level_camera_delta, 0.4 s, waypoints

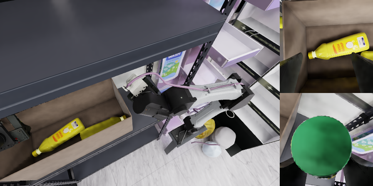R 2 493 340, -49 30 82, 69 -45 57, 53. L -484 511 151, -36 58 73, 90 1 43, 87. Camera 800, 0 84 55, 100 0 0

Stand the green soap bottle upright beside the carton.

R517509529483534531459 L500500500500500500500
